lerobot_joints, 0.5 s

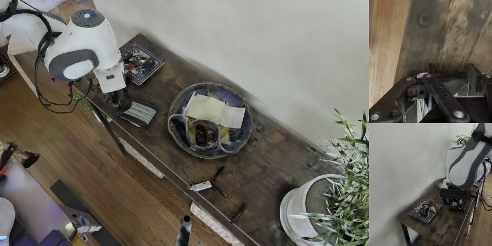R joints 30 24 -26 -134 23 155 60, 510 18 19, 0 0 -100, 97 26 0, 48. Camera 307 -437 728, 35 29 -89, 65 -76 1
{"j1.pos": 30.4, "j2.pos": 24.2, "j3.pos": -25.7, "j4.pos": -134.0, "j5.pos": 23.3, "j6.pos": 155.5, "j7.pos": 60.1, "grip.pos": 54}

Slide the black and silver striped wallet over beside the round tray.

{"j1.pos": 35.2, "j2.pos": 17.5, "j3.pos": -31.3, "j4.pos": -136.2, "j5.pos": 17.5, "j6.pos": 151.3, "j7.pos": 62.8, "grip.pos": 40}
